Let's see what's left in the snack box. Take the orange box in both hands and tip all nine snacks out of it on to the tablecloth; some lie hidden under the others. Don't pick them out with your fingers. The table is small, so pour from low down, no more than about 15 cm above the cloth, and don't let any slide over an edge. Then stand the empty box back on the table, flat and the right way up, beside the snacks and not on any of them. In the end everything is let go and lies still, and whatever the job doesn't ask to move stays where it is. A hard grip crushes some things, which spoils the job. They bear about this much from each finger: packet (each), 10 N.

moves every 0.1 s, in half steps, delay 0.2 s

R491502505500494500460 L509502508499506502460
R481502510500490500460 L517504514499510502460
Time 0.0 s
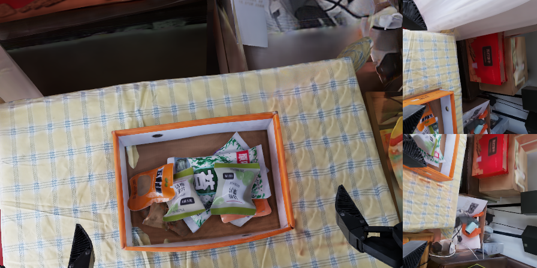C574 R556687294474558578595500532108e593616168 L447686277499556583600501501108e448617145

R456504521500478500460e561524551 L540504533497524503460
R436508530500466500460e576534577 L558508549495536503460e417544558
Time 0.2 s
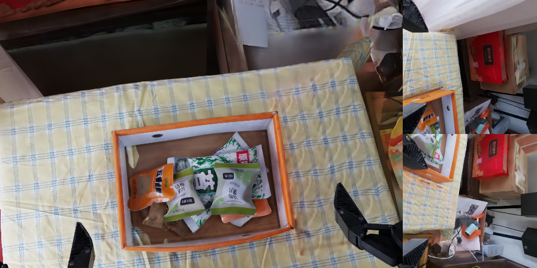C574 R552687295470558576593500537079e597618171 L450687279503558582600501495080e445620147

R420508540501452498460 L572508566493548505460e397558588
R407510545502446501465 L579512574492558509465
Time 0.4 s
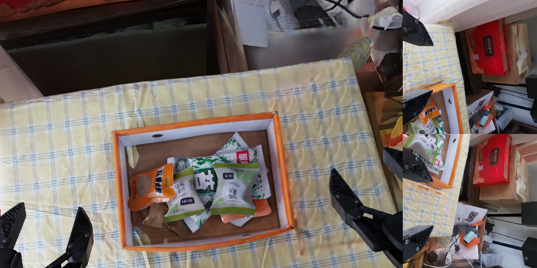C574 R547688297463558572589500546062e602621176 L455688283511559580599501485062e439623152

R412510549502444501479 L578512576494560508478
R418512548503444500491 L573510575495558509491
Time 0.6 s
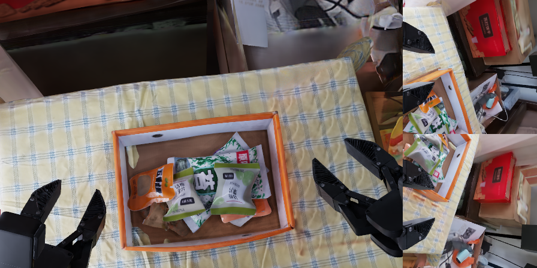C574 R535690301445558560575501567033e609627190 L465690291530563571591503459032e426630166

R425512546503444500500 L566514568494558510500
R426512545503444500500 L564514564494560508500
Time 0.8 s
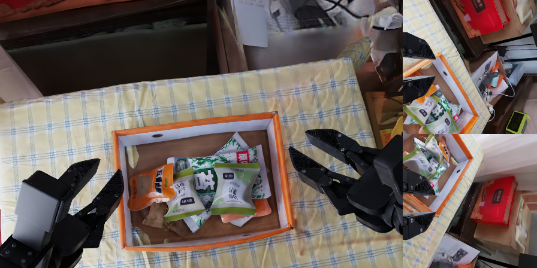C574 R529692304436558551563502577028e612630200 L471692296539566564584503445027e420633177

R434512544503446500500 L554516561492558509500
R440514541503446500500 L550518558494558510500
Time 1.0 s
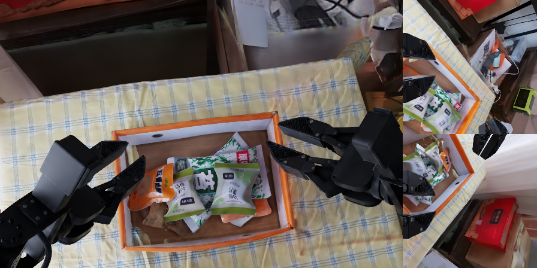C574 R521694307427558536546502589027e614633214 L479694301551569552569503428027e415635192

R448518537503446500500 L546516554495556509500
R452518535503448500500 L539520546494556508500
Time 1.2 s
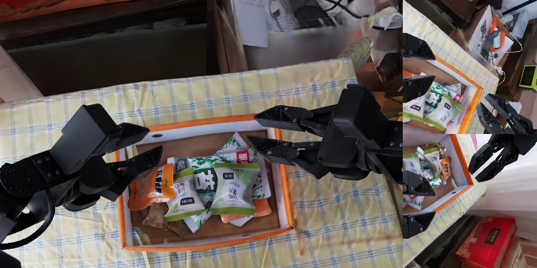C574 R513696310420557516521503598027e612636230 L486696307560572534548501412027e411635211

R463516532501456498500 L532516537494546508500
R470510527502464501500 L523514532496536507500
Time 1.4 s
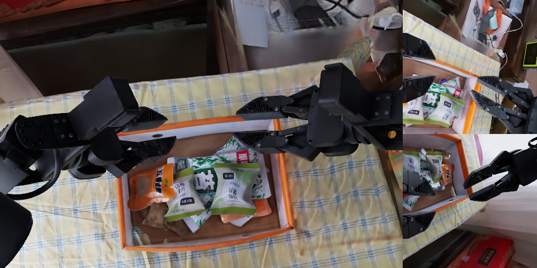C574 R510698312418557504507502600027e609637238 L489698309564574522533500406027e412634220

R480506520502478501500 L516508521497526503500
R488506514501488498500 L507506514497516503500
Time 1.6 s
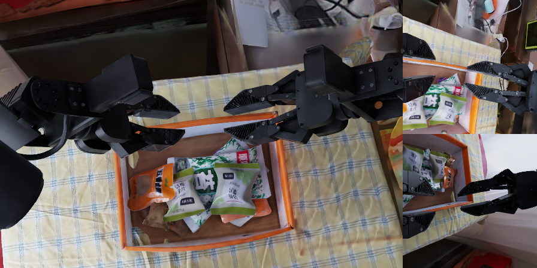C574 R506699314418557493493502600027e605637246 L491700312564576512520499402027e414633229

R493502505500494500500 L502504507499506502500
R497500503 L503500503
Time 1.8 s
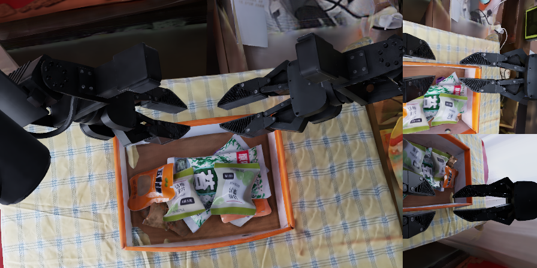C574 R505700315419557489488502599027e603637250 L492700313564577507514498401027e415633233

hold
hold
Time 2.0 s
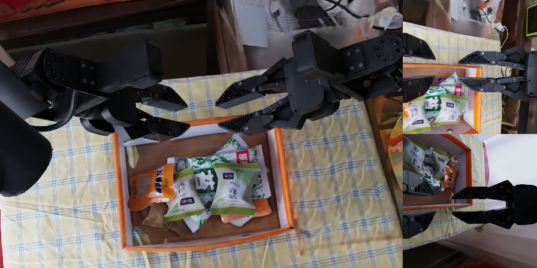C574 R505700315419557489487502599027e602637251 L492700314564577507513498401027e415633234

hold
R494504500 L506504502
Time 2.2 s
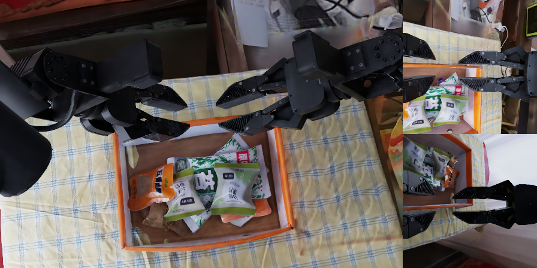C574 R505700315419557489487502599027e602637251 L492700314564577507513498401027e415633234

R489508501 L510510503
R492522501 L510524503
R496534502 L505534504
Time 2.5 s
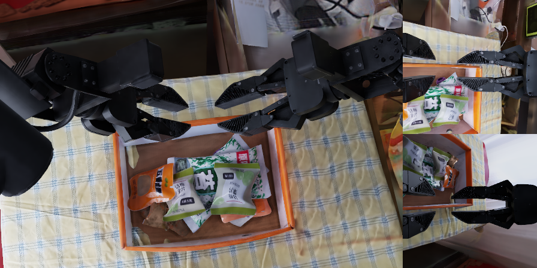C574 R504701315419557488487502599027e601638251 L493701314564576507513498401027e416633234

R499540502 L500540500
R499540502 L500542497
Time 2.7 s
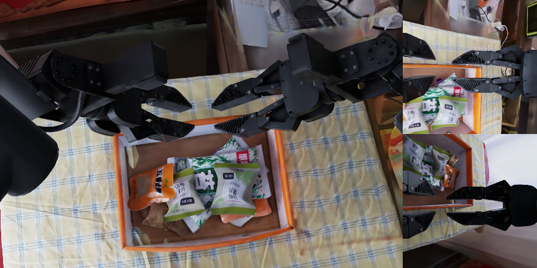C574 R504704315419557488487502599027e599638252 L494704314564576507513498401027e418634235

R499536502 L500538497
R500532503 L501534498
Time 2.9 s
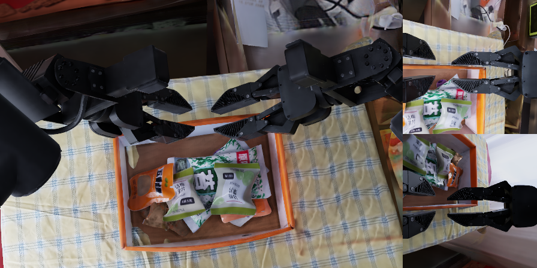C574 R503708315419557488487502599027e597639252 L494708314564576507513498401027e419635235

R500522503 L500524500
R500514503 L498516499
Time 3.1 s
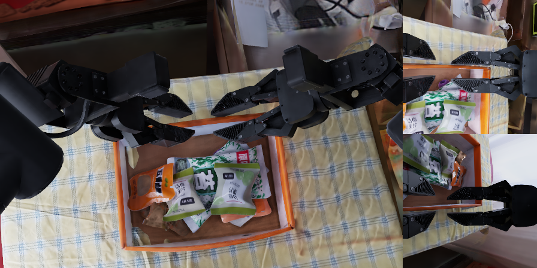C574 R503711315419557488487502599027e595640252 L494712314564576507513498401027e420635235

R499506502501500498473 L500508500502500501473
R499502502501500498473 L501504498502500501473
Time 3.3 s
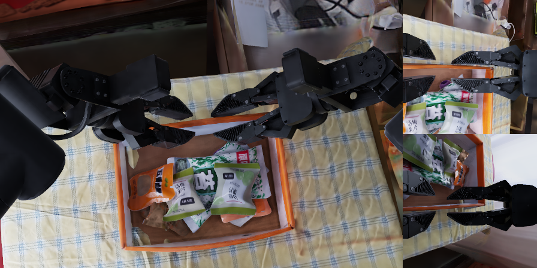C574 R504713315419557488487502599027e595640253 L494713314564576507513498401027e421635235

R499500502500500500483 L501500498500500500483
R500500500500500500495 L500500500500500500495
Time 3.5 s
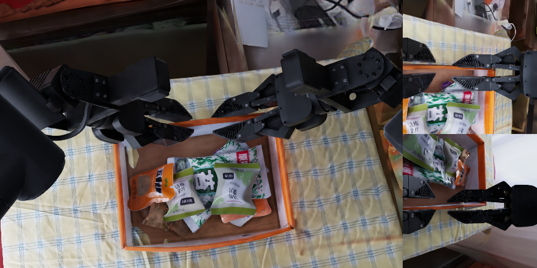C574 R504713315419557488487502599007e594640253 L494714314564577507513498401006e421636235

R500500500500500500495 L500500500500500500495
R500500500500500500495 L500500500500500500495
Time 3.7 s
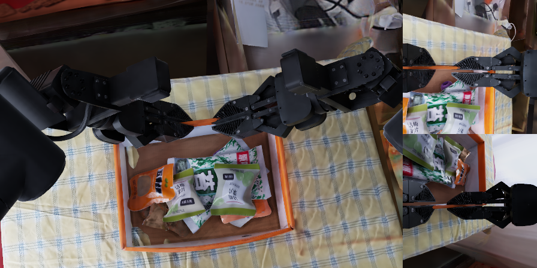C574 R504713315419557488487502599007e594640253 L494714314564577507513498401006e421636235

R500492500 L501492498
R500486500 L501486498
R500478500 L503478500
R500472500 L503472500
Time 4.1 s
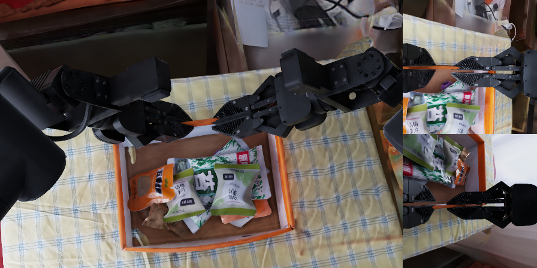C574 R503712315419558488487502599007e595640253 L494713314563577507514498401006e420635235

R500480500 L503480500
R499490502 L501492498
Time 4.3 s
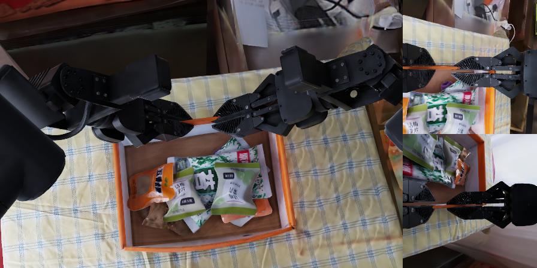C574 R504709315419558488487502599007e596639252 L494710314563577507514498401006e420635235

L501496498
hold
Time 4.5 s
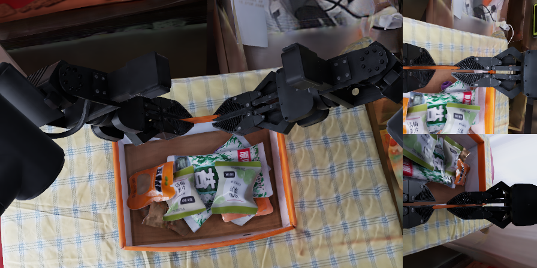C574 R504709315419558488487502599007e597639252 L494710314563577508514499401006e419635234

hold
R506492505502500501495 L508492506501502498495
R512486513504502501495 L515486513503502500495
R533472533512502502495 L534472531512502502495
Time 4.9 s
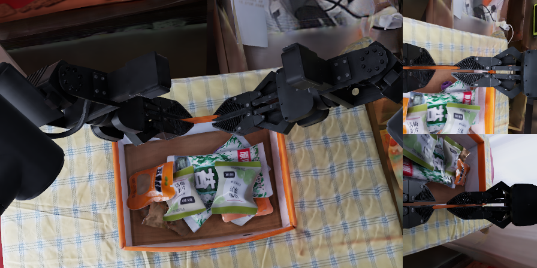C574 R504709315419558488487502599007e597639252 L494709314564577507513498401006e419635235

R548462546519502503495 L548462546517502501495
R569450561526504503495 L569450564527504502495
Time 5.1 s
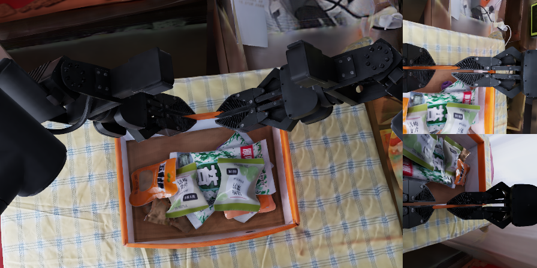C574 R506706318419558491488499599007e599638252 L496707317563577509513501401006e421635236

R581442571533506504495 L583442572533506504495
R591432566544506503495 L591432566544506503495
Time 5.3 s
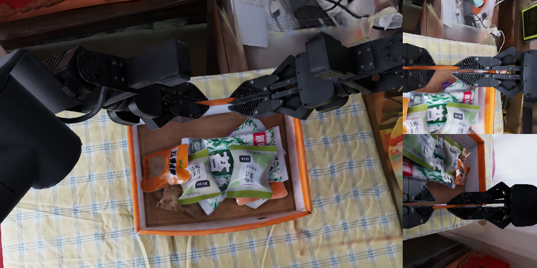C574 R513702324418557497489489599007e603636252 L503702323563576515511511401006e424635239

R590426555553504505495 L591426556553504505495
R572432526556502505495 L573432528556504505495
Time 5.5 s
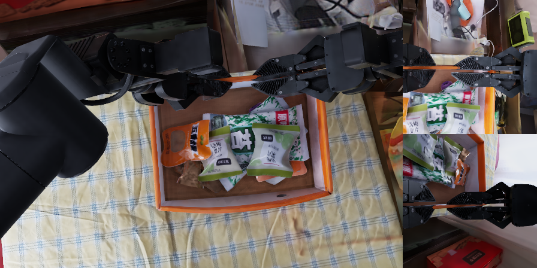C574 R524692333417555511492469595007e610633250 L514693333562573530509532406006e428636242

R555438507557502504495 L555438507557504504495
R527450483554502504495 L528448482554504504495
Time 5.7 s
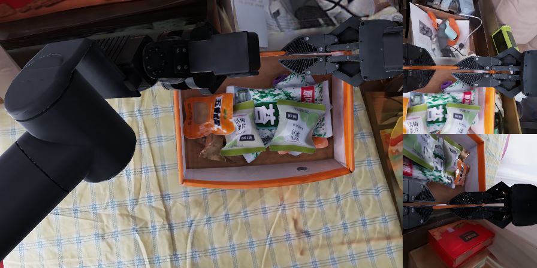C574 R530687336416551520493454588007e614631247 L520687336561568541508547412006e429637241

R510456469554500504495 L513454469554502504495
R505468460550498503495 L505468460550502503495
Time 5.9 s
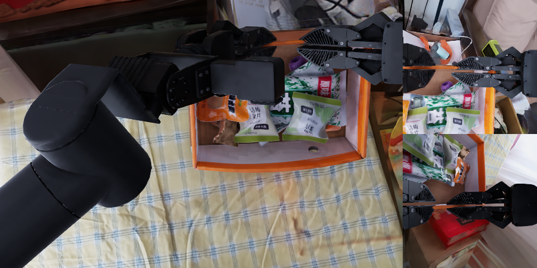C574 R533679335416542534495432573007e619628241 L523679335560556557506568427006e426638236

R505476457546498502495 L507476454546502502495
R505486457540500502495 L507486454541502504495
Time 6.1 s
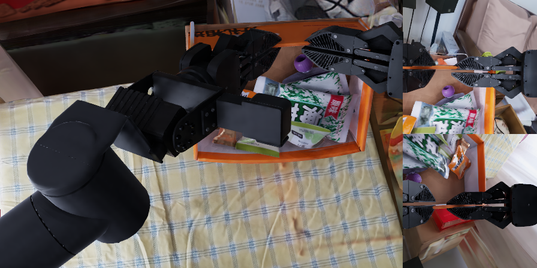C574 R533676331415534540496419559007e621628236 L523676331559545567505581441006e424639230

R506492455537500502495 L507492454537502502495
R505496454536500504495 L506498453536502504495
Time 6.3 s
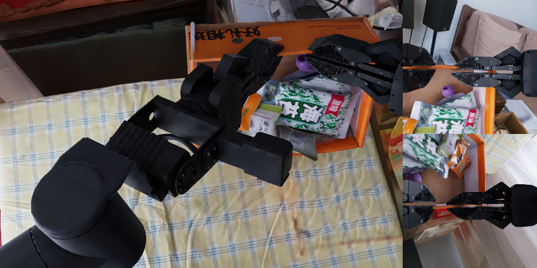C574 R534674327415526545496411546007e622628231 L524674327559535573504589454006e422640225

R505500454534500503495 L506500453536500504495
R504506451534500503495 L506506450536500501495
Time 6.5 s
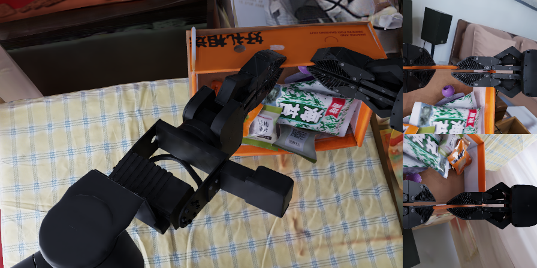C574 R534673323414519548498405533007e622628227 L524673323559525577502594467006e421640221

R504508451534500503495 L507512448536500501495
R504512449534500503495 L505516447536502504495
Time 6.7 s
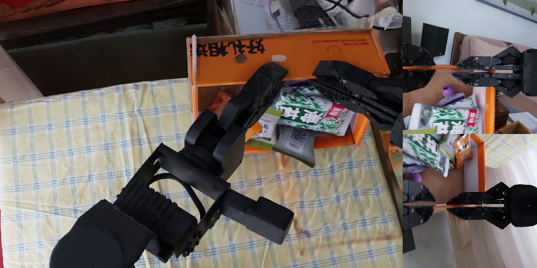C574 R534673318414511550499402519007e621629223 L524673318558515580502598480006e422641217

R504514449536500501495 L505516447536502504495
R504510449537500502495 L505512447536500504495
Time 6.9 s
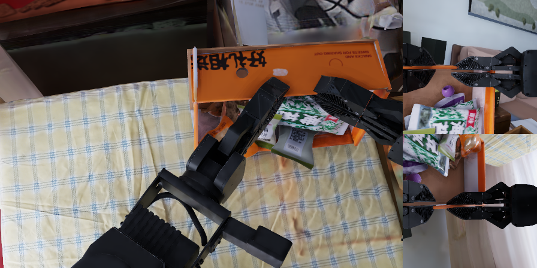C574 R535674313414503551499400506007e620629219 L525674313559504581501600494006e423642214

R504504449536500504495 L505506447536500504495
R504502446537502502495 L507504445539500504495
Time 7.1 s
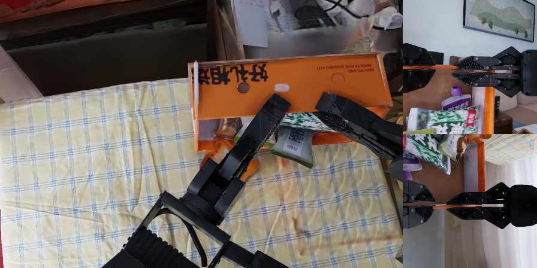C574 R535675309414497551500400494007e619630216 L525674309559496581500600505006e424643212

R504500443541502504495 L508502441543500505495
R503500440544500503495 L507502438546500505495
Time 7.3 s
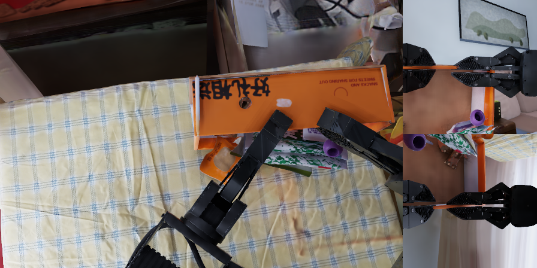C574 R536674302414486549502403476007e617631212 L526673302559481579499597524006e428645210

R503500440547500503495 L506502437549500504495
R504488446549500504495 L506490443550500506495
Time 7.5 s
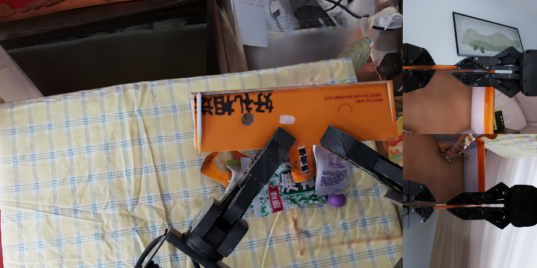C574 R536673298414479547503407463007e615632210 L526673298559472576498593537006e431646208

R501476452549502504495 L507478448550500506495
R501468467544502503495 L504470464546500505495
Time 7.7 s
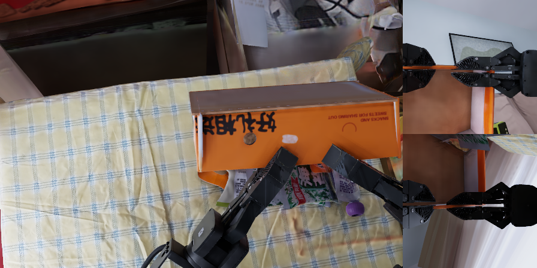C574 R536672291414469542504416447007e612634208 L526671291559459569497584553006e436648208

R501466477540502502495 L505468475540500505495
R501472490529500503495 L503474487529500503495
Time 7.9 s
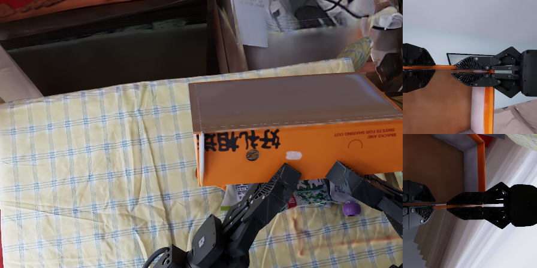C574 R537669287415462536505426433007e610635206 L527668287560448561496574567006e440649208

R498478499517500501495 L503482497517500501495
R499488502508500499495 L501490498509500502495
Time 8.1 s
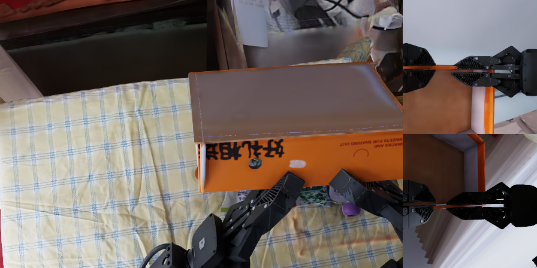C574 R537665286416457531505435424007e608636206 L527664286560442555495565576007e442649209

R499494502 L501496498
hold
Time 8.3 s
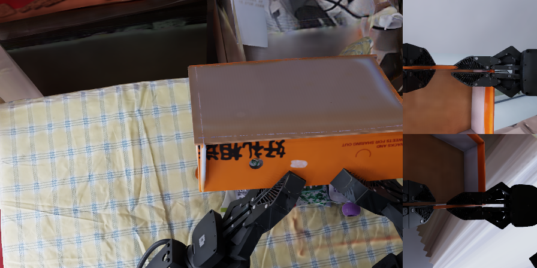C574 R537664286416456531505436423007e608636207 L527664286560441553495564577007e442650210

hold
hold
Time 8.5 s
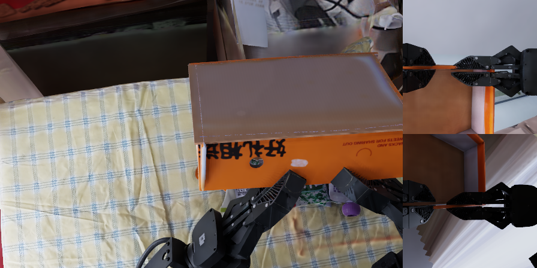C574 R537664286416456530505437423007e608636207 L527663286560441553494563577007e442649210

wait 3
R498492506494500500495 L502494504494500500495
R498486514487500500495 L500488513487500500495
R493472530470500498495 L497474529471502497495
R488460545457500498495 L492462543457502495494
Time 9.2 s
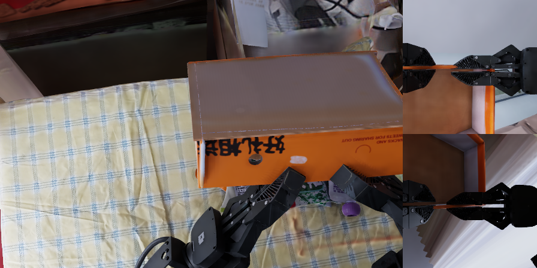C574 R536663288415458532505433426007e610634206 L526662288560443556493567574007e439649209

R477454549450498497495 L480456549448504493494
R468456554443498496495 L469456552443504494494
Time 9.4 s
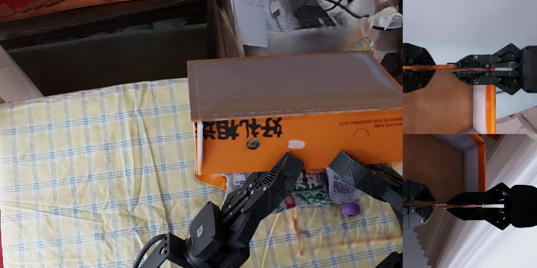C574 R535660293415465540503421438007e615631206 L525659294559452565494578562007e432647209

R450466544440496497495 L453464544441502495494
R436474535442496498495 L440472534440502494494
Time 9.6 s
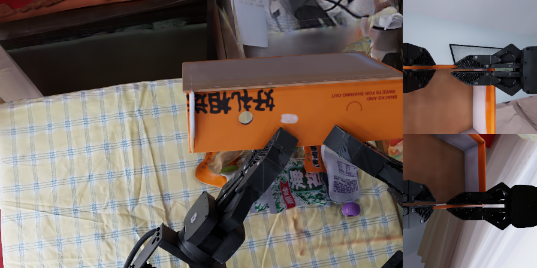C574 R530656301415479548502407463006e621626208 L520655301558471576496593538007e420641208

R426488529442498498495 L430486527440500494494
R422492528443498496495 L423492527443500494494
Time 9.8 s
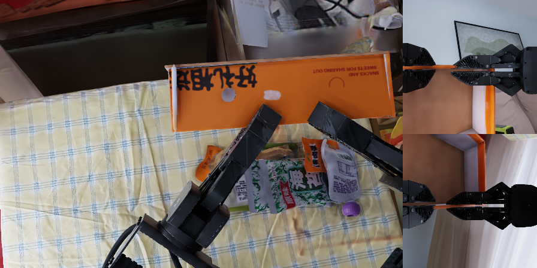C574 R523655304414492551500401486006e622626210 L513655305558489581498599515007e411635207

R422494531442498498495 L423494529443500494495
R424490535442498498495 L425488533441500495495
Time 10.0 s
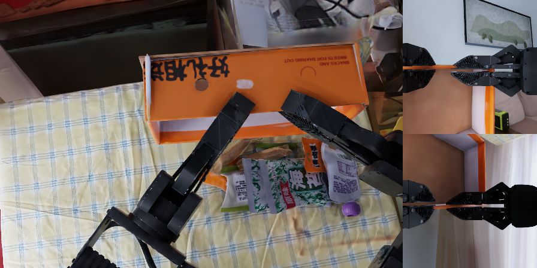C574 R517656306414503551499400503007e621627212 L507656307557502582500600497007e405630207

R423498532442498498495 L425496531443500496495
R422508528443498496495 L422508528444498495495
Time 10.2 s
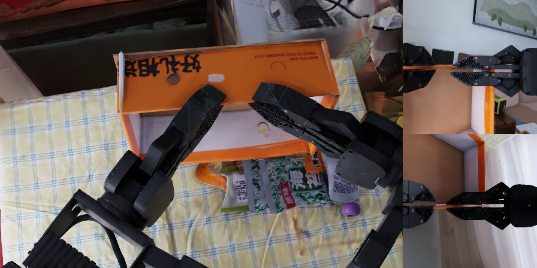C574 R509656309414516548497404526007e618630216 L500656310558520579503596473007e398622208

R417528521443498496495 L418528520444498495495
R413538516442498498495 L415538514443496496495
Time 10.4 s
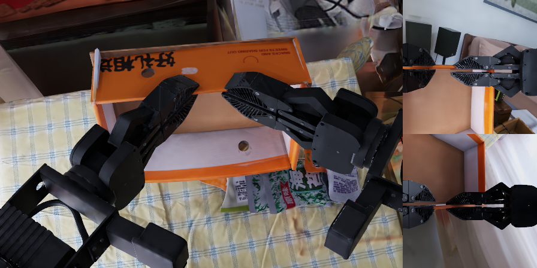C574 R502658312414528542494412548007e613635220 L492658312558536573505588452007e393616209

R414556503440498497495 L412556502441496495495
R412566496441498495495 L413566495443496494495
